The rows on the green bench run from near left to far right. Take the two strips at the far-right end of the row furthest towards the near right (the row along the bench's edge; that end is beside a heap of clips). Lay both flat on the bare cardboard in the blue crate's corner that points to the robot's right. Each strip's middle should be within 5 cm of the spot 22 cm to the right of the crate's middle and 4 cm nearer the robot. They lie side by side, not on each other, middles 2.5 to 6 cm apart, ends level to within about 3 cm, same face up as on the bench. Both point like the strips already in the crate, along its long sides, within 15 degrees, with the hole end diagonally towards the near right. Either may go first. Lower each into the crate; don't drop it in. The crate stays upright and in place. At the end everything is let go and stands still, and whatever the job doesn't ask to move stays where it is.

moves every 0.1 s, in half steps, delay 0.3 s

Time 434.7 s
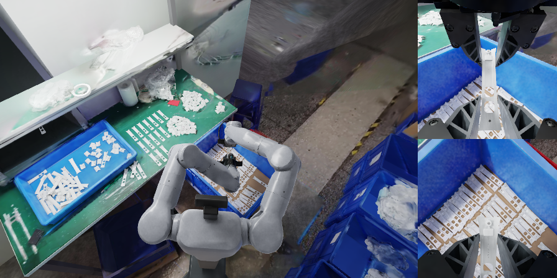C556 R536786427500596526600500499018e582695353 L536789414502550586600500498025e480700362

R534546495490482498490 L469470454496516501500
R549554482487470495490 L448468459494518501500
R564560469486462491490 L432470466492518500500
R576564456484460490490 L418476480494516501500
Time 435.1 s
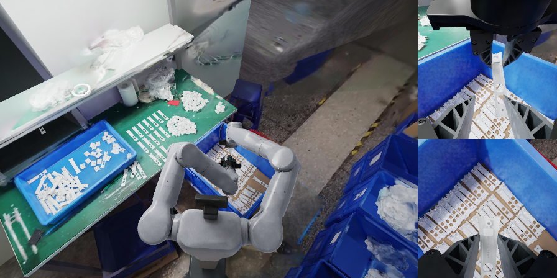C556 R540791428501597525600498505018e584699353 L534786409504551586600500495033e477695362

R580566444483460492490 L413482487496516501500
R584572437483462492490e530508484 L418488492496512501500e396476487
R583574433484464490490e519498488 L425490495496508501500e403486484
R582572436484462488490 L445494498
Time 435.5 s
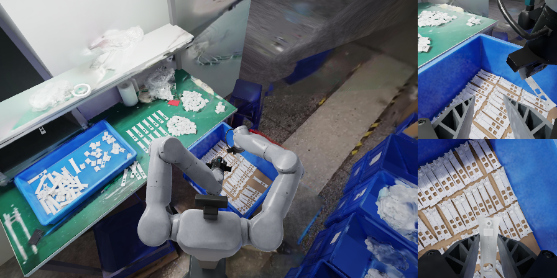C556 R554804420502599515592493538018e590705351 L519781402518555581598500479033e458685361

R575574439484462490490 L459496501498502502500
R569588438484462490490 L480498500
R565594439486462491490e482522514 L491498502
R551592448489476493490e483532513
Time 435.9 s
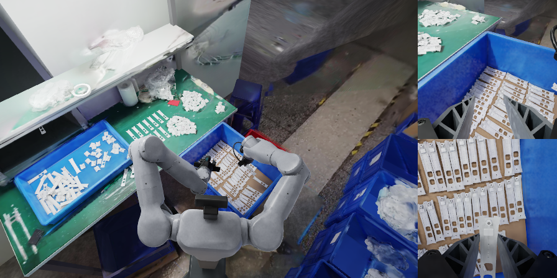C556 R568817409505600506579492560018e594707349 L508780402520557580597500475033e445682358

R539586462495490495490
R523578472
R517570477
R508552490
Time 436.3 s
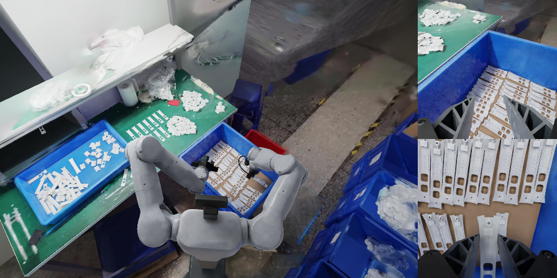C556 R581837398510600500564494576018e592713351 L506780402521558579597500475033e443682357

R501540496
R498526500
R496518499
R496508501
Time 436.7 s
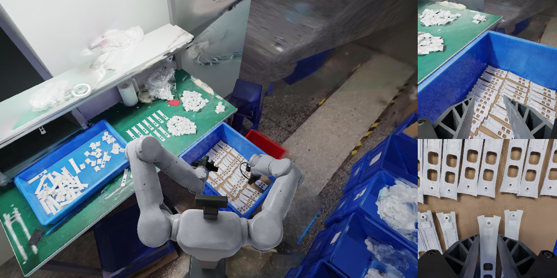C556 R583847395510599499564494576018e592720351 L506780402521558579597500475033e443682357

R496502501
R495500503
R495500503
R495500503
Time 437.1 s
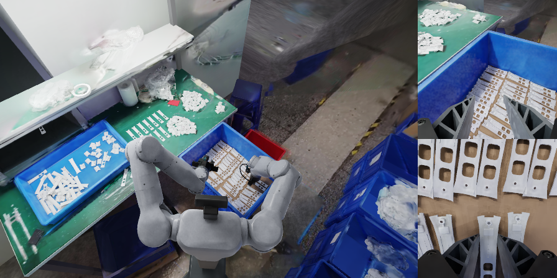C556 R584850395511599499564494576018e590723351 L506779402521558579597500475033e443681357

R496500501
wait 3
R498500500500500500514
R498498500498500500510
R500486500498500500507
R502474502
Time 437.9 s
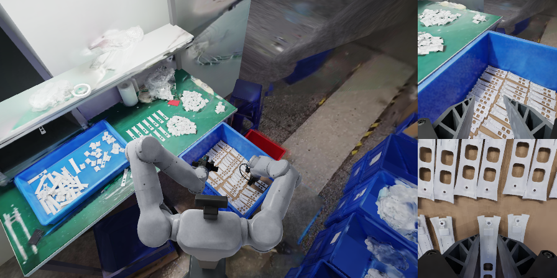C556 R583850395510599499564494576018e590723351 L506779402521558579597500475033e443681357

R502442502502502502500
R502418502503502505500
R498388508506506510500
R494372509508508512500
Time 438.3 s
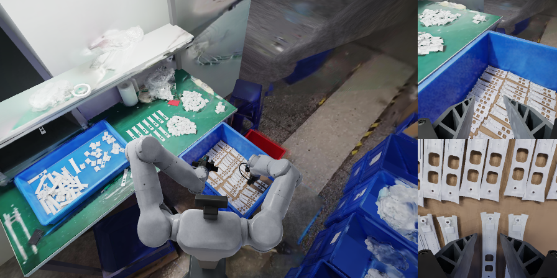C556 R582847395510599498564495577027e591720351 L506779402521558579597500475033e443681357

R489364512509508514500
R485366511509508514500
R486376509508508512500
R486388509506506510500
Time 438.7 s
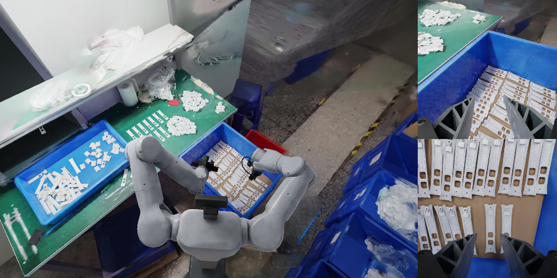C556 R580825395503600501566497575027e599705345 L506779402521558579597500475033e443681357

R488414508505504507500
R490434508505504505500
R495466503e496472491
R498486502e492482498
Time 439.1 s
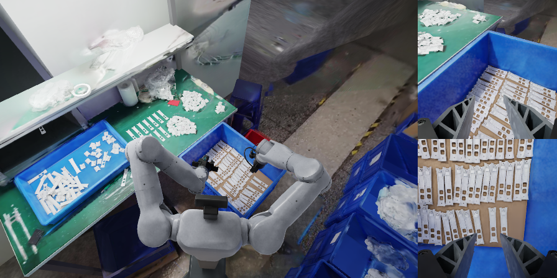C556 R576801397495600505570500572027e605692336 L506779402521558579597500475033e443681357

R504496499
hold
hold
hold
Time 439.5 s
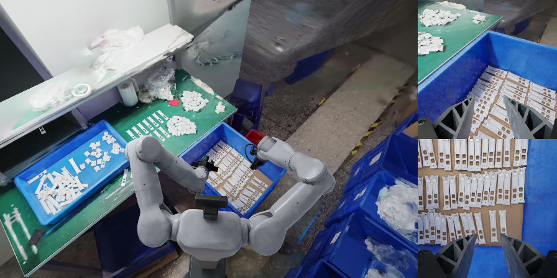C556 R576796397494600507571500571027e605688333 L506779402521558579597500475033e443681357

hold
hold
hold
hold
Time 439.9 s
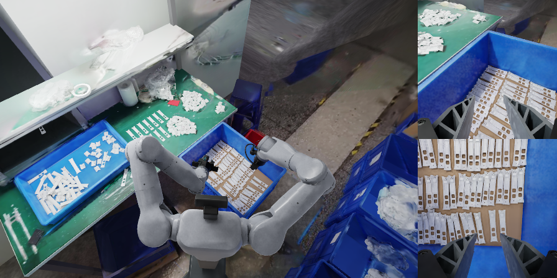C556 R576796397494600507571500571027e605688333 L506779402521558579597500475033e443681357

hold
hold
hold
hold
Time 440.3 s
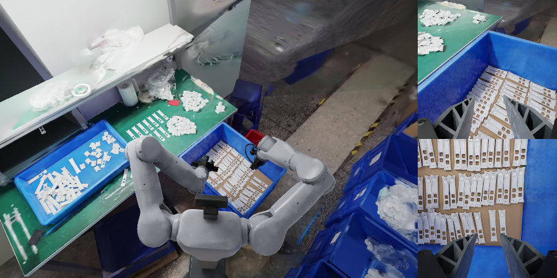C556 R576796397494600506571500571027e605688333 L506779402521558579597500475033e443681357

hold
hold
hold
hold
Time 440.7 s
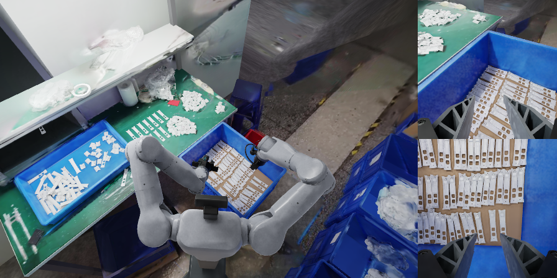C556 R576796397494600506571500571027e605688333 L506779402521558579597500475033e443681357

done
